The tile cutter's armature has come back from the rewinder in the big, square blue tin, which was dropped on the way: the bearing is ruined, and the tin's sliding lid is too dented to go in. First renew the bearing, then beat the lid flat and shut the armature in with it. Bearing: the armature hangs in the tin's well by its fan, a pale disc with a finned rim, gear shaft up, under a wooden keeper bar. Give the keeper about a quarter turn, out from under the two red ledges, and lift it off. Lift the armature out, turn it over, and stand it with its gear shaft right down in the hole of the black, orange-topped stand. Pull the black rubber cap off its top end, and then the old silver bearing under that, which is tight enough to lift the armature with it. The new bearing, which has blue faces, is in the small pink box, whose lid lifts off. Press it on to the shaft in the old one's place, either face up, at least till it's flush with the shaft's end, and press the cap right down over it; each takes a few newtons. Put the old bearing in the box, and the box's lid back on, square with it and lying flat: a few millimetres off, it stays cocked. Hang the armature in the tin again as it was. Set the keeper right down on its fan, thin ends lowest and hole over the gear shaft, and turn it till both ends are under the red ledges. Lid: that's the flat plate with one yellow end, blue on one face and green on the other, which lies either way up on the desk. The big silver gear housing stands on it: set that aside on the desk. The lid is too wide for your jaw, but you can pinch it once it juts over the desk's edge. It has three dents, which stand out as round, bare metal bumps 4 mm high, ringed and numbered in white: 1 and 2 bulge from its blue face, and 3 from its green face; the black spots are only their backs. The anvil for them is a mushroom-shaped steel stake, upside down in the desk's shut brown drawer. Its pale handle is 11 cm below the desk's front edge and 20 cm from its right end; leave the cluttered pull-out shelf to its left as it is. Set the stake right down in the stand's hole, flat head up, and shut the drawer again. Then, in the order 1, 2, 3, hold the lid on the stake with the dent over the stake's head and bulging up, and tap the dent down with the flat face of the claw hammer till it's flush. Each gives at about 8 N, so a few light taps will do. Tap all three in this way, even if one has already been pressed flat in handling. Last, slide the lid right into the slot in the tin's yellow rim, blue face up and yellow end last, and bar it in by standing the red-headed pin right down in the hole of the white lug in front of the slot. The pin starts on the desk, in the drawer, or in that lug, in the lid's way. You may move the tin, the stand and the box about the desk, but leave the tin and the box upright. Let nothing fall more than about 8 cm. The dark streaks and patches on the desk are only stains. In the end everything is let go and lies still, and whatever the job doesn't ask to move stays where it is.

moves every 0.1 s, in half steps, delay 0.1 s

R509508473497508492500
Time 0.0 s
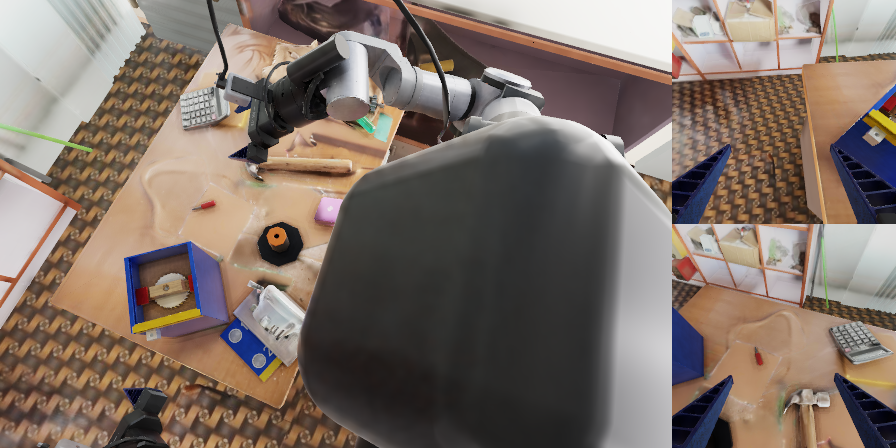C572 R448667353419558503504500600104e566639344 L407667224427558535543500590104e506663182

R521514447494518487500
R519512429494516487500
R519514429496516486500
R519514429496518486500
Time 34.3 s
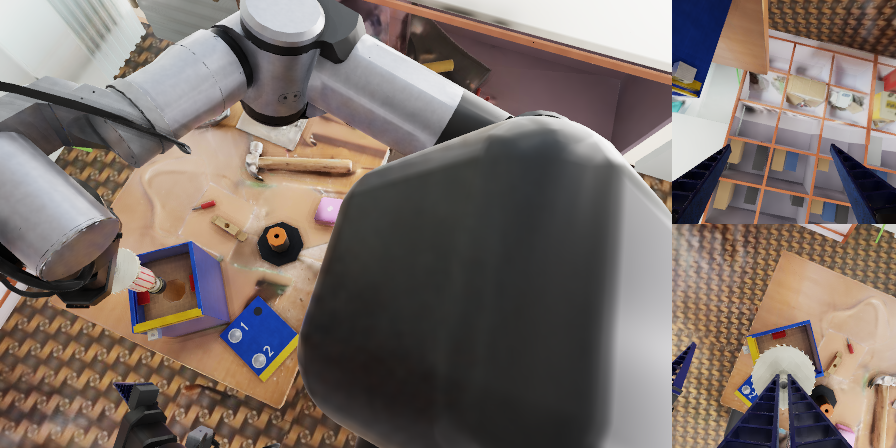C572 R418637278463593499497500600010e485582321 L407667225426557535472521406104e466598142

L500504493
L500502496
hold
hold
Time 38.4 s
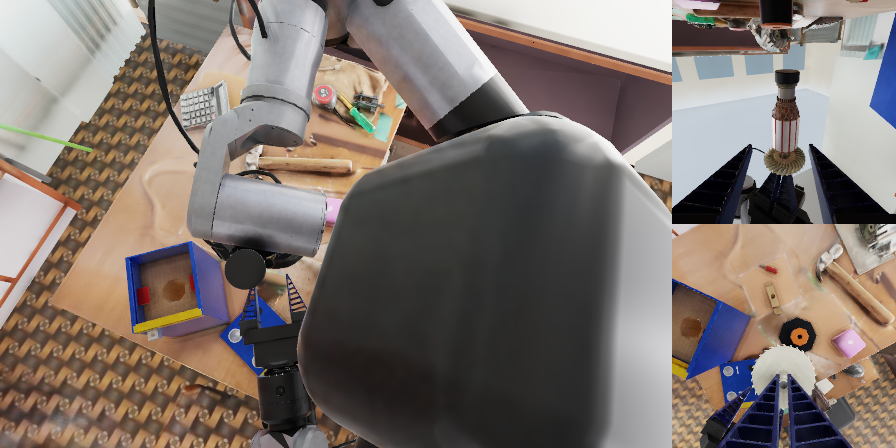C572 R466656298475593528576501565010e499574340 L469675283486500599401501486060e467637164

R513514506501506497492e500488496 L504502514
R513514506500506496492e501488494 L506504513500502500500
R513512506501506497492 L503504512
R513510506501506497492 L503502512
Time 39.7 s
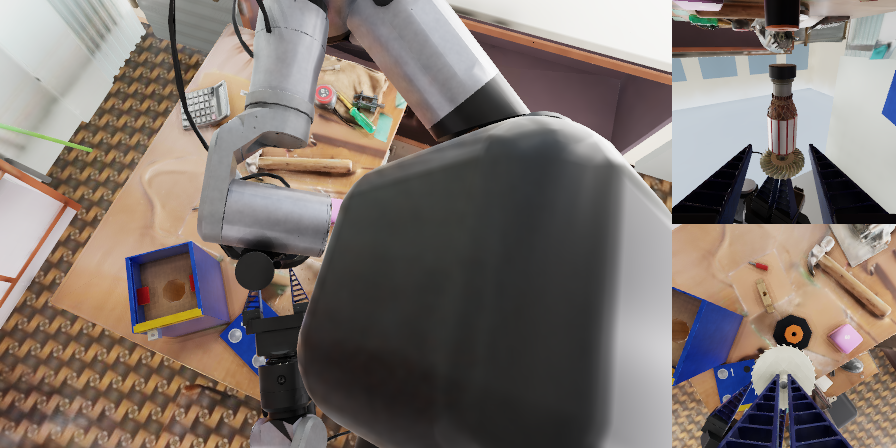C572 R469659299477593529579500561010e499573340 L470677288487500599401500487060e467639169

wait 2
L496500524
L493500545
L494496546
L494500525
L496500519
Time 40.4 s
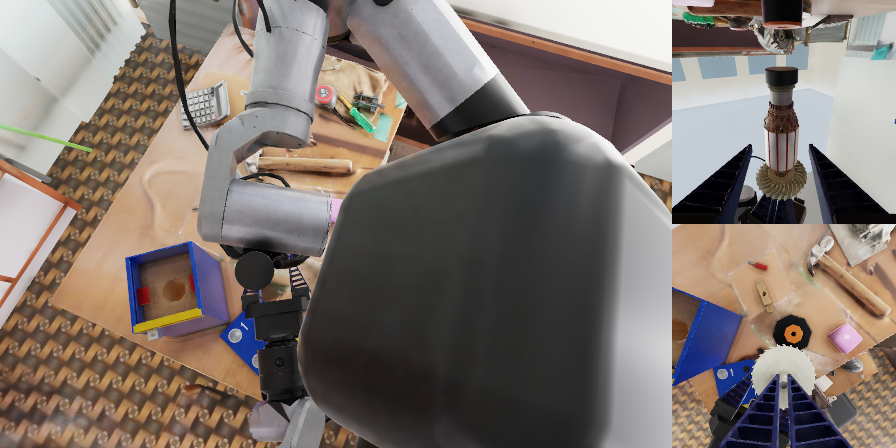C572 R469659299477593529579500561010e499573340 L469676294487500599401500487060e467641173

L495500522
L498498523
L496500517
L497500514
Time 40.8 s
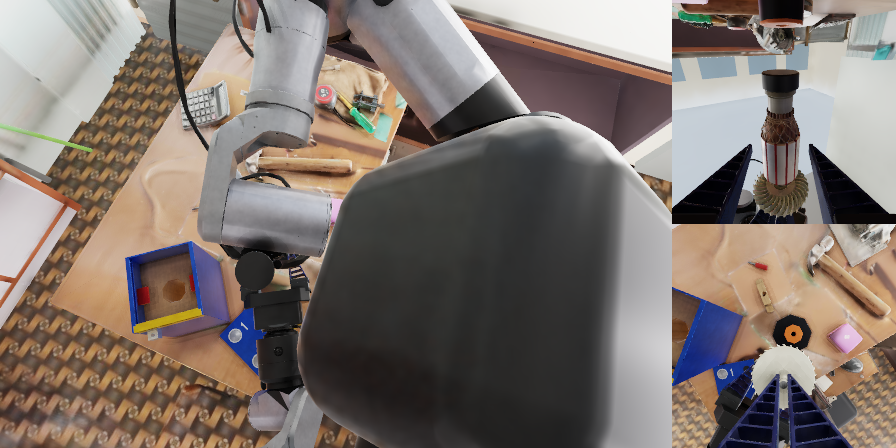C572 R469659299477593529579500561010e499573340 L469676299487500599401500487060e467642176

L497500514
L497500514
L497500514
L497500511
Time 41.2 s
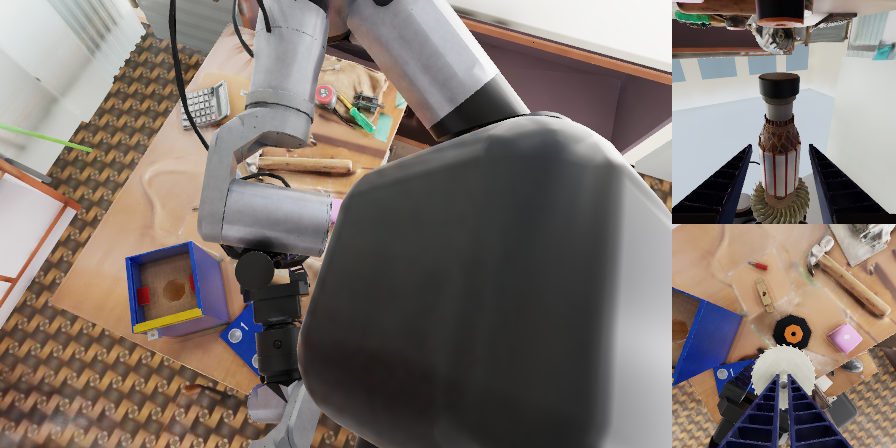C572 R469659299477593529579500561010e499573340 L468677302487500599401500487060e467642178

L499498506500502500460
L498498501500502500460
L500500500498500501460
L499502498500500500462
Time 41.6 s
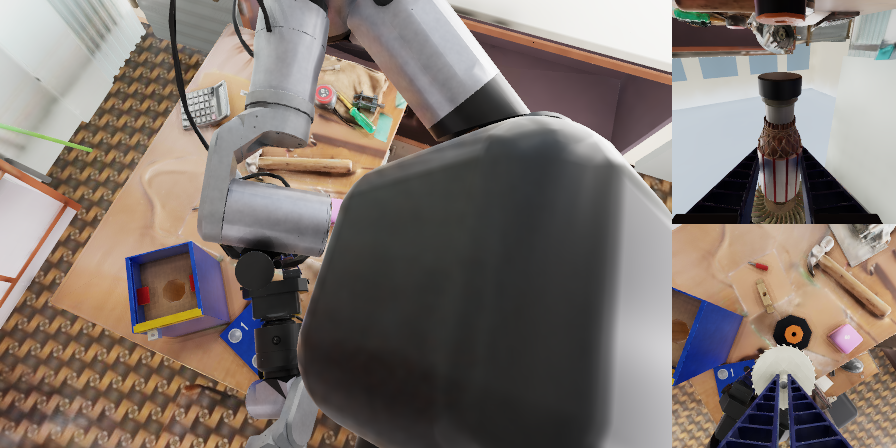C572 R468658299477593530579500561010e499573340 L468676302487500599401500487039e466642179

L499502498500500500462
L499502498500500500462
hold
hold
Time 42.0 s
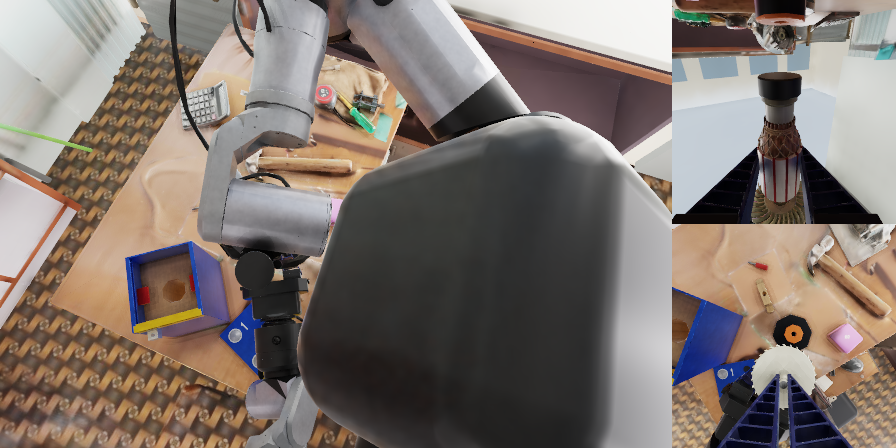C572 R469659299477593529579500561010e499573340 L468676302488500599401500488039e466642179

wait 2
R500500500502500499522
R500500500502500499522
R499500498500500500516
L501490502
L501490502
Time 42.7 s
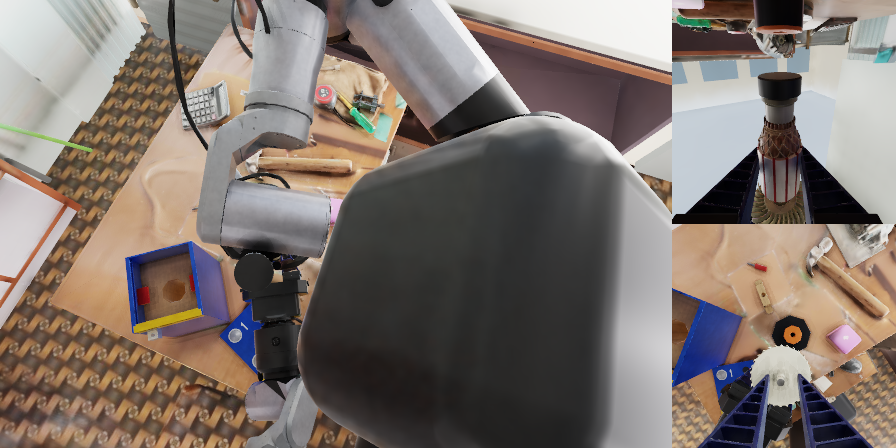C572 R469658299477593530579500561030e499573340 L468678302488501599401500488039e466642179

L501492502
L498496501
R500478504500500500540
R502454511500500500540
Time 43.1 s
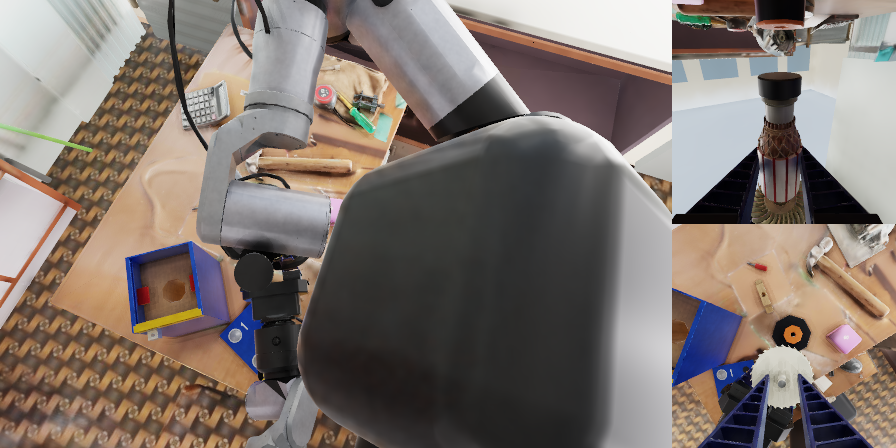C572 R469657299478593530579499561045e501572342 L468677302488500599401500488039e466642179

R503466538498500501531
R508488561498500501511
R511502547
R511508545 L500500500504500469490
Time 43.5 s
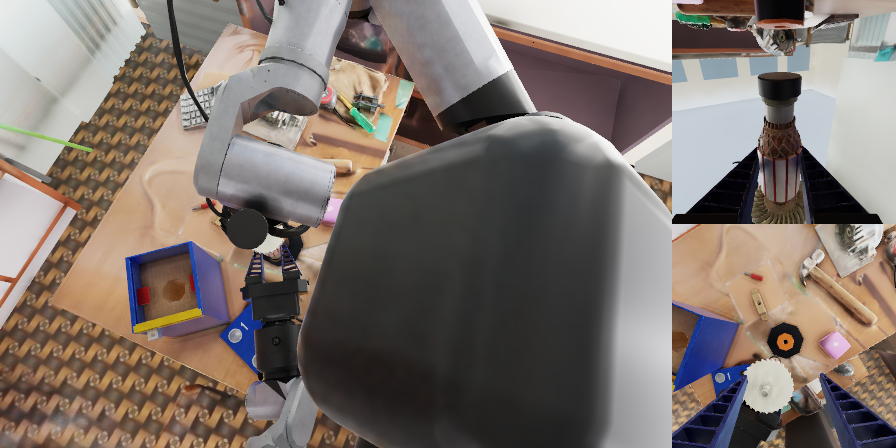C572 R470652309477593529579501561075e511570349 L468677302487500599401505487039e466642179

R517512560501498497500 L500500500507500436490
R519512564 L504500502506500435490
R524528553498492497500 L507498503509500428490
R530544547497484495500 L506498501511502420490
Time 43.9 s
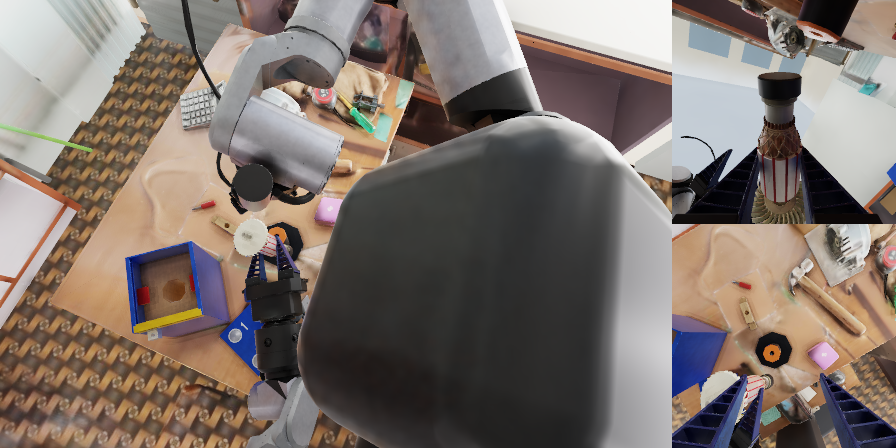C572 R472655319476593528576500564075e519572354 L467677302487500599414550488039e466642179

R529540536499490494500 L507500500510502440490
R527544524497486492500 L504500500507500446490
R529558520495478492500 L506502501506500435490
R537564522496480490500 L507502500508502434490
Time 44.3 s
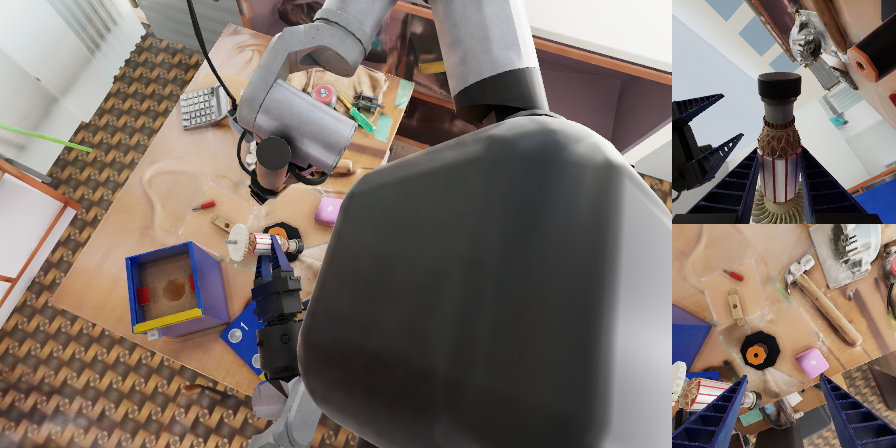C572 R477665325477595522567499574075e528575359 L468677302487500599448585493039e466642179

R537566514495480489500 L504502500509502431490
R536568508495478489500 L502502499508500429490
R533564508496480490500 L502502499507500436490
R533564508495480489500e516532511 L503500501509502435490
